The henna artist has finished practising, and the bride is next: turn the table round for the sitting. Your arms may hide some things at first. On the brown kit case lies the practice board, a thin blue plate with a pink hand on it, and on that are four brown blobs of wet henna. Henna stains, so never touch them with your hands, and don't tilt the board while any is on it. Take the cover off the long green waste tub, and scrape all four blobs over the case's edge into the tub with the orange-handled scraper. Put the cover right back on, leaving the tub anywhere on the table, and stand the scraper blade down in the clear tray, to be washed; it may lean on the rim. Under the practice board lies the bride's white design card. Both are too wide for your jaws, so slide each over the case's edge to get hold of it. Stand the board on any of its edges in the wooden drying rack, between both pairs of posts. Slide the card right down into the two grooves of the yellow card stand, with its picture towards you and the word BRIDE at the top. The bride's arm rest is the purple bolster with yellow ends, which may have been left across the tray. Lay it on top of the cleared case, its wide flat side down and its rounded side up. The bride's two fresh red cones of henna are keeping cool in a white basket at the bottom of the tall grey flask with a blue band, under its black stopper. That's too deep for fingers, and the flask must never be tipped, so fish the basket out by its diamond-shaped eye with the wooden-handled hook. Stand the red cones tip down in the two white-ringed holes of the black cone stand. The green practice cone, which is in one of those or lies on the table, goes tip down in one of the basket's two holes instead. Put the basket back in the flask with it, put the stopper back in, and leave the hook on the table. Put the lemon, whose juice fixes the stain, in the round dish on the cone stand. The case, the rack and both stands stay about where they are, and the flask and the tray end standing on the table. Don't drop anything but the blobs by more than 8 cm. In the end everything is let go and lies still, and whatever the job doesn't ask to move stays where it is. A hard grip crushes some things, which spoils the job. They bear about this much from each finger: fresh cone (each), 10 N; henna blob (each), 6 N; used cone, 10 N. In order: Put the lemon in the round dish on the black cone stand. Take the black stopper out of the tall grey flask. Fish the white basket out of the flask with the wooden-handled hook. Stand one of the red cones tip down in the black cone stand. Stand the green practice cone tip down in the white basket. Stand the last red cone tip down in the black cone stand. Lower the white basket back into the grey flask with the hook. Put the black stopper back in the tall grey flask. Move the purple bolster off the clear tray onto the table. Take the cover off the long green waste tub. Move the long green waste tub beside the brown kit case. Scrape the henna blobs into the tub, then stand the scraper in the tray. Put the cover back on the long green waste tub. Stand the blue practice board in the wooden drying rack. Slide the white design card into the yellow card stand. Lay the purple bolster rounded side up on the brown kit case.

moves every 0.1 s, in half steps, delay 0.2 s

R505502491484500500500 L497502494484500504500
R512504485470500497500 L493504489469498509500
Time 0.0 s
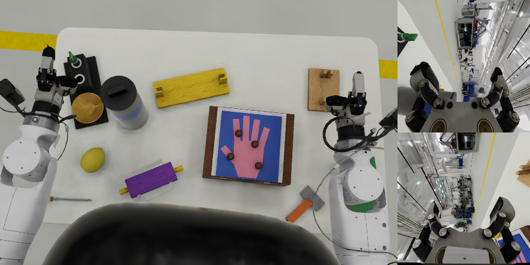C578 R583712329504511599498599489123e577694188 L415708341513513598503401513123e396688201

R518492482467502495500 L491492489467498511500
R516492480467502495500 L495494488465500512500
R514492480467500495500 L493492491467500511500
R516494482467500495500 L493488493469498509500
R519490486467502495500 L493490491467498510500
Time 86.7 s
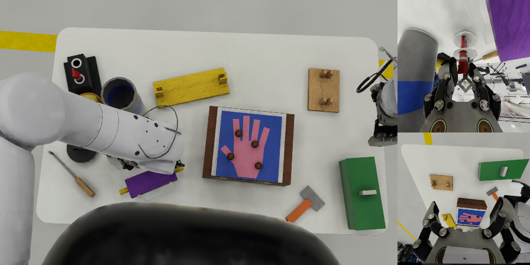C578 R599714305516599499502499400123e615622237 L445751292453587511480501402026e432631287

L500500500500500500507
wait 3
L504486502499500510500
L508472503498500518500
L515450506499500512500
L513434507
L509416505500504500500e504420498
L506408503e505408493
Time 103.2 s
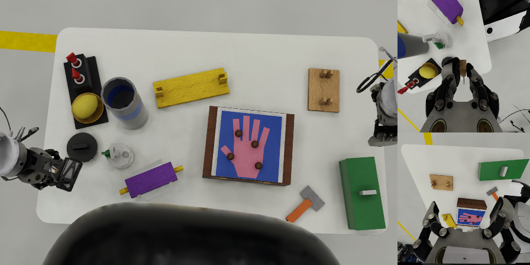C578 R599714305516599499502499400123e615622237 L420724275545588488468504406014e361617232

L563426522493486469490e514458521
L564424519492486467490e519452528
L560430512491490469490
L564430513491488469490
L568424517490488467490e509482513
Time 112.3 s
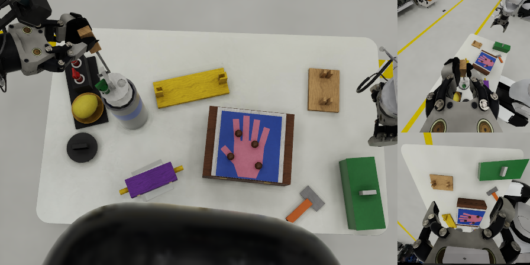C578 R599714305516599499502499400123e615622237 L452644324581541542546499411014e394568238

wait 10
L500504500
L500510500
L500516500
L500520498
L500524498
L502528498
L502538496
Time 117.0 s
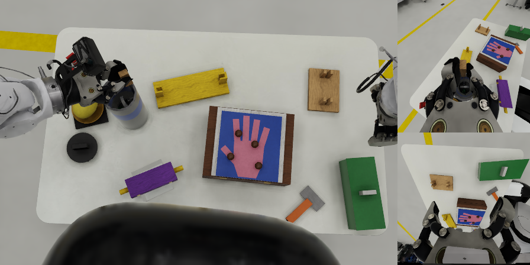C578 R599714305516599499502499400123e615622237 L457699327581541542546500411014e388603269

L500470496
L500470496
L500468496e486482477
L499482494e486492483
L502494496
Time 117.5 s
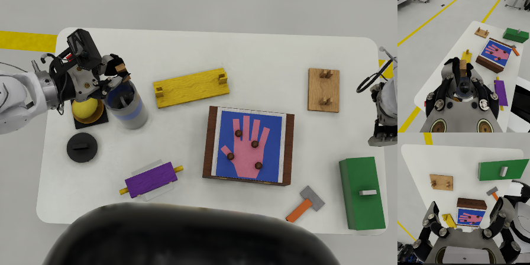C578 R599714305516599499502499400123e615622237 L457691327581541542546499411014e387598266

L501502494
L501502494
L501504494
L501504494
L500504496
L500504496
hold
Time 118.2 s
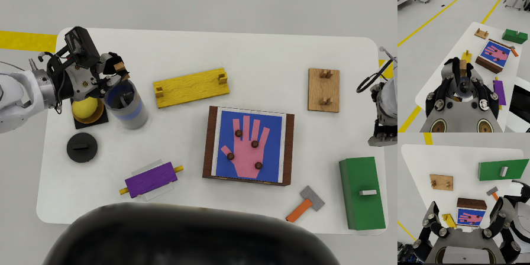C578 R599714305516599499502499400123e615622237 L457690327581541542546499411014e386597264

hold
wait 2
L492474497
L485446492
L485412494
L489396493500500502490
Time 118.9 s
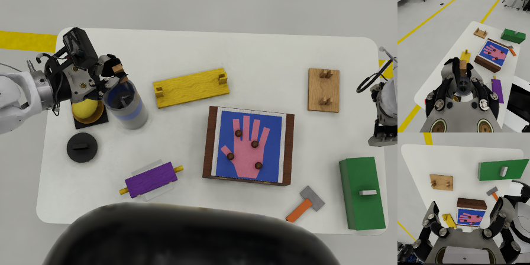C578 R599714305516599499502499400123e615622237 L455686325581542541546498411014e385593260

L483416476503506512490
L475444456506512519490e494448426
L472460449504512520490e499454430
L472466449504512522490
L470476443505514528490
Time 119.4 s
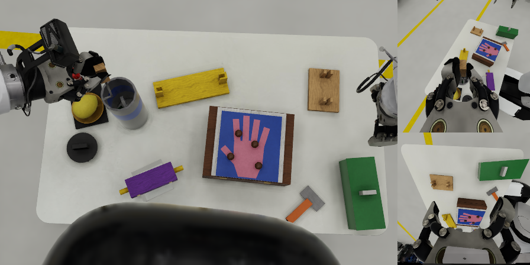C578 R599714305516599499502499400123e615622237 L450669316579550536540503408014e384580244

L475482454504512522490
L478506458502512524490
L475532452503516530490
L482524466502512520490
L487534475502510516490
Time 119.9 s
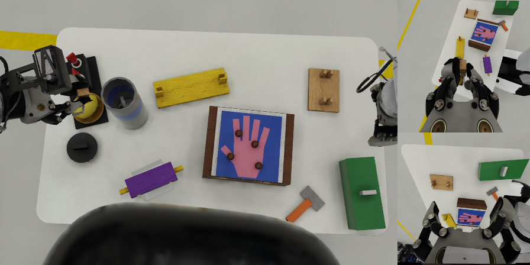C578 R599714305516599499502499400123e615622237 L443670303569567528525514404014e387571234

L485552475502512522490
L487562467500512522490
L487562469502512522490
L487564467501514524490
L489564467500514522490
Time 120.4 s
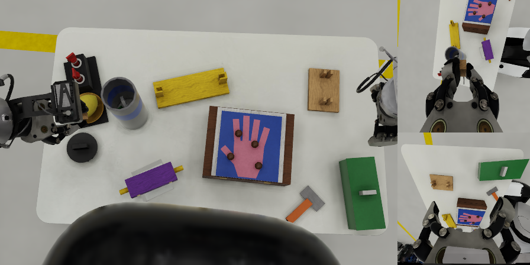C578 R599714305516599499502499400123e615622237 L439683296558578523513520403014e390571236

L489562469500514522490
L487564467500514522490
L487564469500514522490
L488564465500512522490
L488564465501514524490
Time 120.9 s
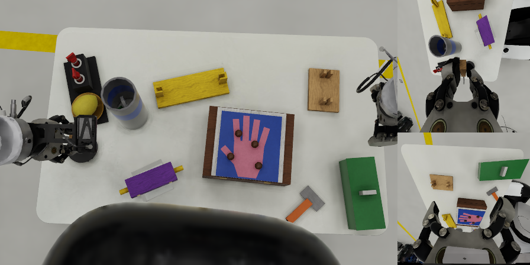C578 R599714305516599499502499400123e615622237 L435700289543589518496522403014e393573246

L488564465498514522490
L489564467500514522490
L486566465500514522490
L488566463498514522490
L488564465498514522490e541546566
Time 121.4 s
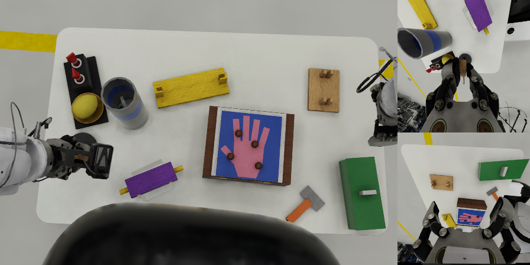C578 R599714305516599499502499400123e615622237 L431716281525595516480522404014e399580260

L490564465500514522490
L488566463500514522490
L488566461498514522490
L489566467499516524490
L489566469500516522490
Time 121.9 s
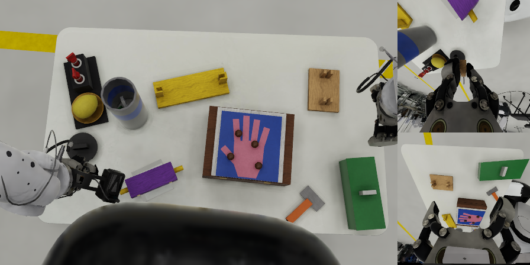C578 R599714305516599499502499400123e615622237 L427732273506599516466517408014e409594275

L491566469500514522490
L488566465500514522490
L491566469500514522490
L489566467500514522490
L491564471500514520490
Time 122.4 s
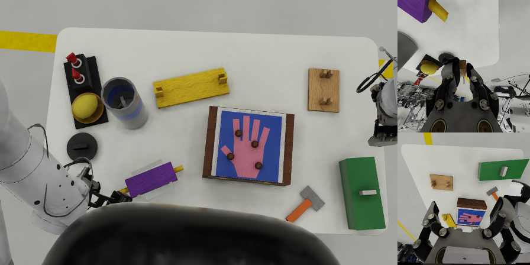C578 R599714305516599499502499400123e615622237 L423749266486598517452509413014e421615285

L493558471500512518490
L496540480501508512490
L501534488501506506490
L500532498500504504490
L500530500
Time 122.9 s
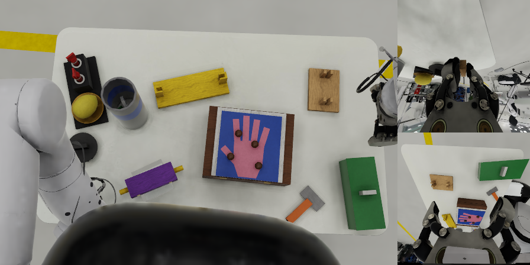C578 R599714305516599499502499400123e615622237 L420761260475595520443502418014e431633287

L500524498500502504490
L500518498
L502516500
L502512502
L502514502
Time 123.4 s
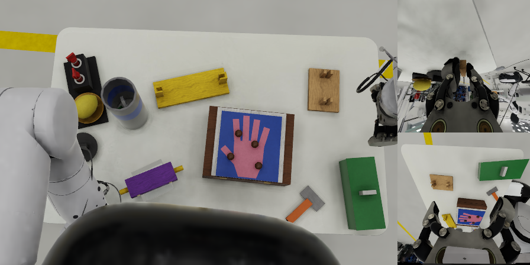C578 R599714305516599499502499400123e615622237 L420767259473594520442501418014e433639286

L502516502
L502514502
L502506502500500500523
L502502502500500500523
L502502502500500500518
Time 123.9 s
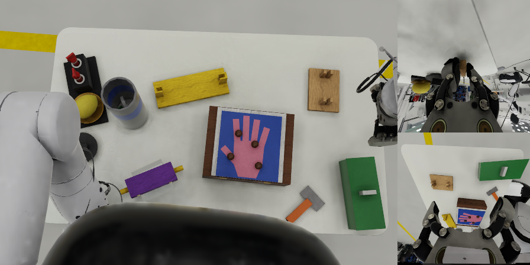C578 R599714305516599499502499400123e615622237 L420769259473594520442501418017e433641285

hold
L504502502
hold
hold
hold
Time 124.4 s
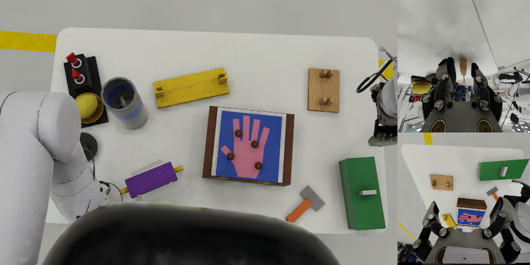C578 R599714305516599499502499400123e615622237 L420769259473594520442501418036e433640286

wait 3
L502464502500498498500
L506430503499496494500
L501442524496488484500
L492472541495480474500
L479482552495476474500
L477484551495476474500
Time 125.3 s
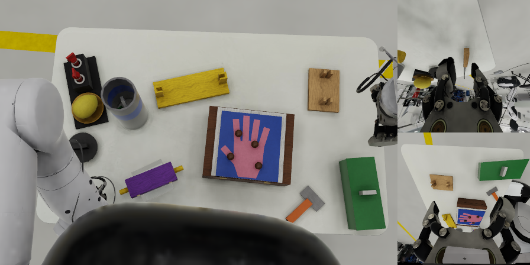C578 R599714305516599499502499400123e615622237 L421760262483597515449504414036e426629286

L480484558497474474500
L478484555495474474500
L480484556495476474500
L478484557495476474500
L480486556495476474500
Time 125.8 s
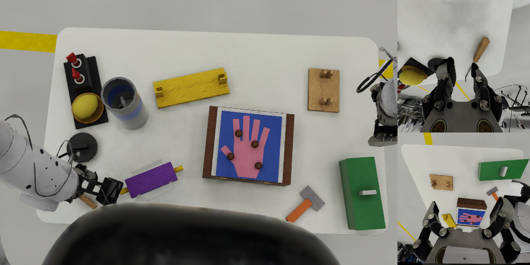C578 R599714305516599499502499400123e615622237 L418757274506600506469507405036e406617282

L478488555497474474500
L480490554497474472500
L479492552495476472500
L479496548496478476500
L482498540496482480500
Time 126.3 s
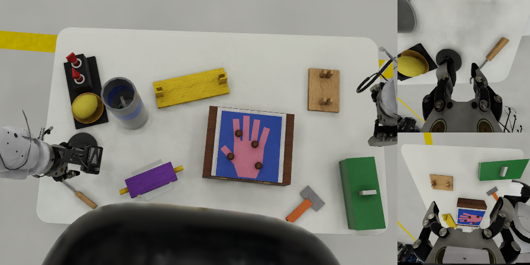C578 R599714305516599499502499400123e615622237 L415754286531595503492506400036e393615276

L487500532496486484500
L492500519499492492500
L493500513499494494500
L495500513497492490500
L492502517497492492500
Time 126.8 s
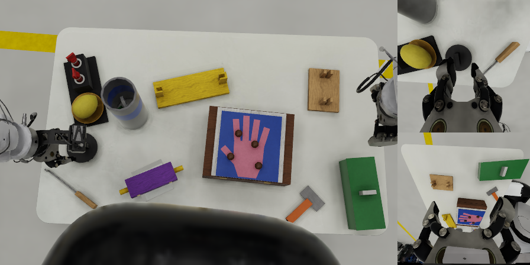C578 R599714305516599499502499400123e615622237 L412753293542591504504503400036e388619273

L492502515497492492500
L494500515499492492500
L491500513499492492500
L495500509499494494500
L496502504
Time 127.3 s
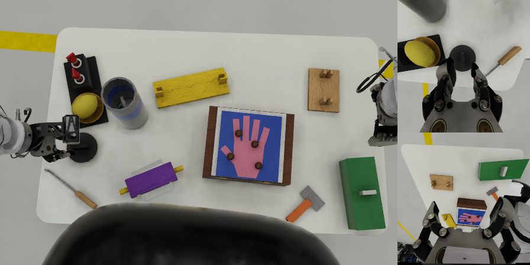C578 R599714305516599499502499400123e615622237 L411753297549587506511500401036e387622272

hold
hold
hold
L502510500
L504522500
L508528499
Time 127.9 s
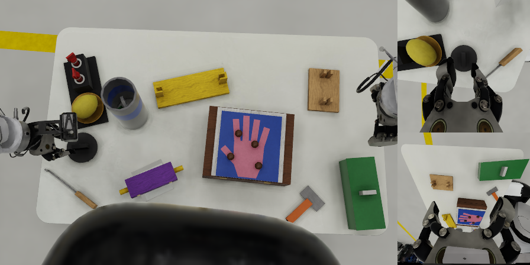C578 R599714305516599499502499400123e615622237 L411754298550587506512500401036e386624272

L510528499
L508526499
L506524499
L506520499
L506516501
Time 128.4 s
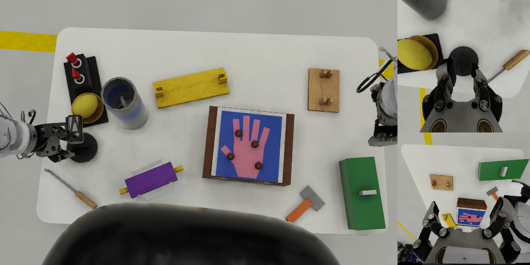C578 R599714305516599499502499400123e615622237 L412761297550587506512500401036e388630273

L504512502
L504512502
L504514500
L504512500
L504506502500500500464
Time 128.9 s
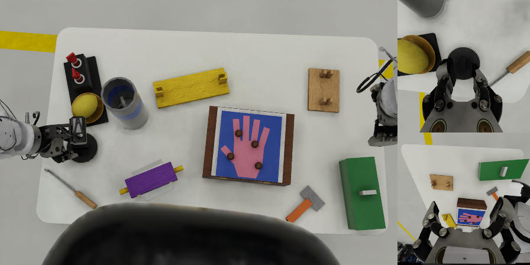C578 R599714305516599499502499400123e615622237 L413764297550587506512500401036e389633274

L502502502500500500464
L500500502500500500478
L500500500500500500488
L500500500500500500488
L500500500500500500488
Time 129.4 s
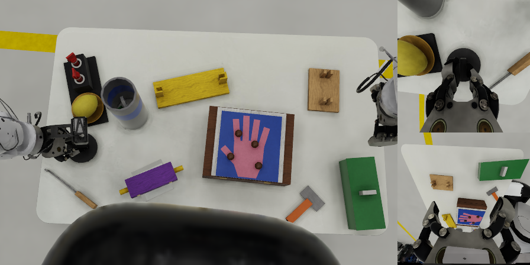C578 R599714305516599499502499400123e615622237 L414765298550587506513500401013e389630273

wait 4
L504452502
L506404503500498500490
L512378515502494500490
L516376516502492500490
L520376516502490498490e471398449
L518376518502490500490e474404440
L520376518502490498490
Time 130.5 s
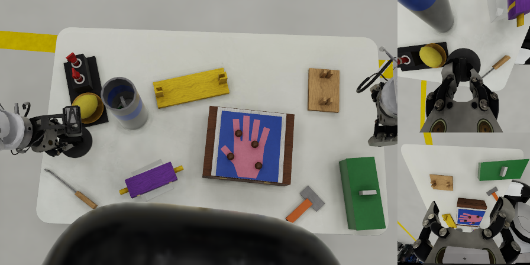C578 R599714305516599499502499400123e615622237 L417738299549587508517499401013e385609267

L522376518504492498490
L518380516502492500490
L520380518502492500490
L533400529504492502490
L546422533502492502490
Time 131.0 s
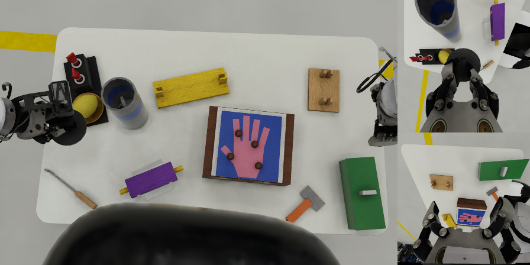C578 R599714305516599499502499400123e615622237 L422708302549587512526499403013e384589256

L556456536500494500490
L560482540
L560496540500496502490
L537498524
L537512522500498500490
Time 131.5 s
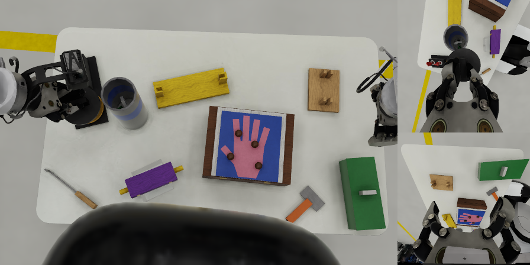C578 R599714305516599499502499400123e615622237 L435697312547587516533500406013e392581256

L541522530
L545522529500498500490
L537520524
L521512512
L511516509500498502490
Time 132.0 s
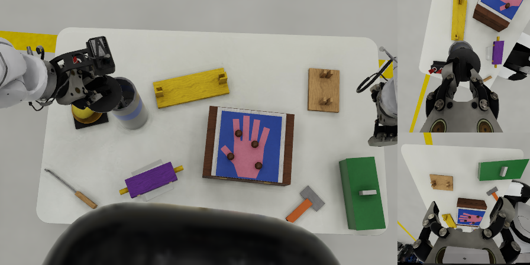C578 R599714305516599499502499400123e615622237 L445701319547586517535500406013e399583263

L509520509
L511520505e497520514
L509516505e495518511
L509514507
L507514507
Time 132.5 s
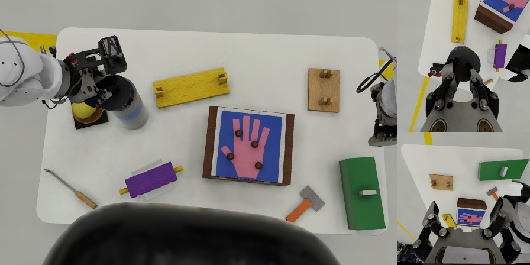C578 R599714305516599499502499400123e615622237 L448705320546587518536500407013e401586267

L507512505
L507510505500498498490
L507508505
L502504504
hold
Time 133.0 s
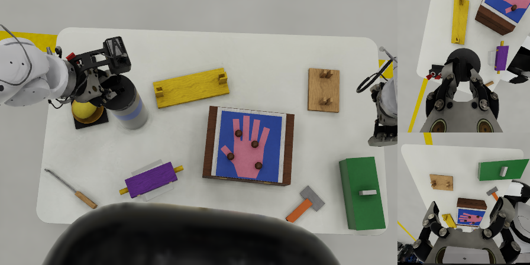C578 R599714305516599499502499400123e615622237 L449708321546587518537499407013e401589269

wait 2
L500506504502500498490
L501512506
L498510502502500498490
L500508502
L500512500
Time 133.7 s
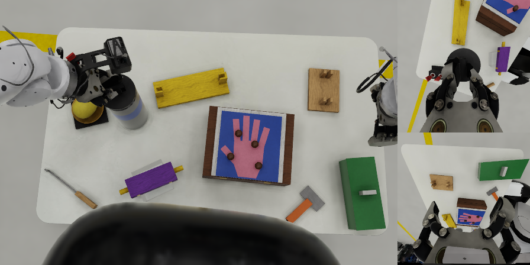C578 R599714305516599499502499400123e615622237 L449710322548586519536500407013e401591271

L500514498
L500512500
L500508500500500500528
L500502500500500500528
L500500500500500500522
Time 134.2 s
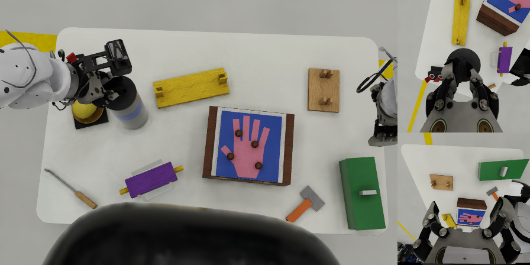C578 R599714305516599499502499400123e615622237 L449713322548586519537500407018e401592271

L500500500500500500505
hold
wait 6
L491462491
L482424484500500502500
L498438464499500508513
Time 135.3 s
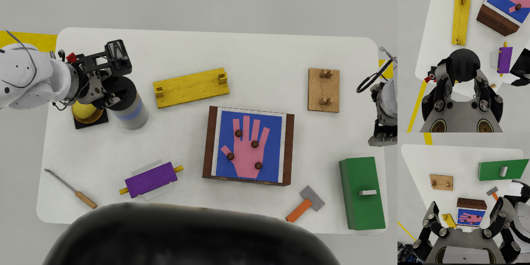C578 R599714305516599499502499400123e615622237 L449711321548586519537500407039e401590270

L516472442495500513513
L521492433493502511508e508472479
L522496437495500511514e506476483
L527498433495500511513
L531500428493502513508
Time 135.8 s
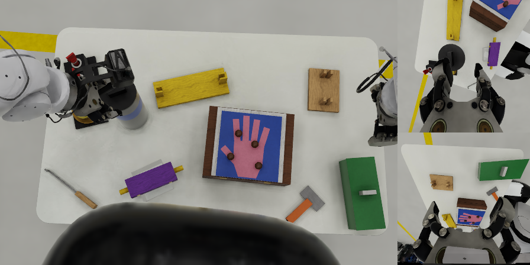C578 R599714305516599499502499400123e615622237 L451702310540590517538501407056e402580263

L527510431494502515514
L527518431494502515513
L522518439493500513508
L520530444493502513505
L518544444494502515500
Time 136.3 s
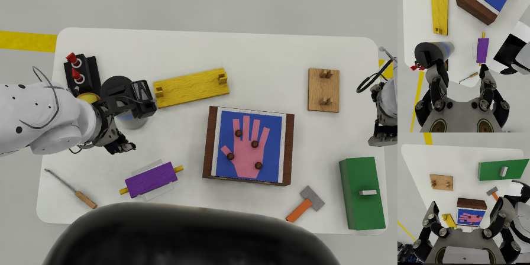C578 R599714305516599499502499400123e615622237 L458705294529595513538501408076e409577263

L515540448491502513500e529522531
L514546456491502513500e528532537
L514558464493500513500
L512562463493500513500
L509564467493500513500
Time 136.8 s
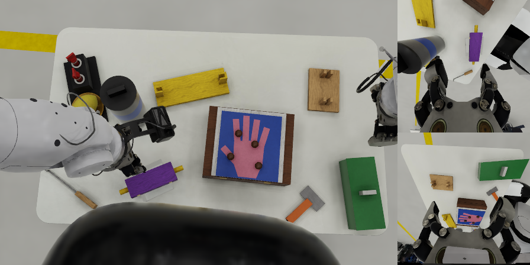C578 R599714305516599499502499400123e615622237 L462716284517598508538501407079e418583271

L509566469491500513500
L507564471493500513500
L506542481497502508500
L504534481495502507500
L503534488497500506500
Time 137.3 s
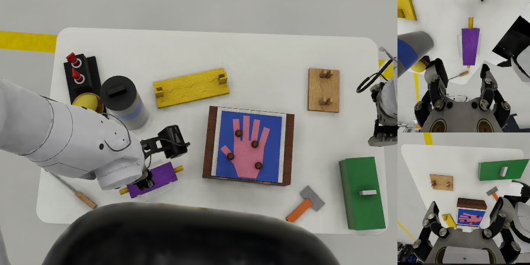C578 R599714305516599499502499400123e615622237 L464731277507600504538501407079e429595280

L503532486497500506500
L503526486497500506500
L503520490e505524510
L501516492498500504500e501522508
L501516494
